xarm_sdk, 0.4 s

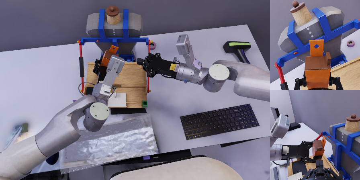R 458 -64 287, 53 84 -12, 84 -54 -7, 0. L 522 50 216, 92 -24 -32, -36 -85 -39, 46. Camera 124 29 848, 38 -9 -92, -22 -98 0
right.set_servo_cartesian([457.5, -64.2, 286.9, -150.3, -82.3, 27.9])
right.set_gripper_position(0)
left.set_servo_cartesian([521.9, 50.4, 216.1, -129.0, -59.6, -69.9])
left.set_gripper_position(558)

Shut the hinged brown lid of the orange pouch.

right.set_servo_cartesian([457.2, -63.7, 287.0, -149.3, -82.3, 27.0])
left.set_servo_cartesian([541.9, 75.0, 203.1, -158.4, -65.7, -35.9])
left.set_gripper_position(5)
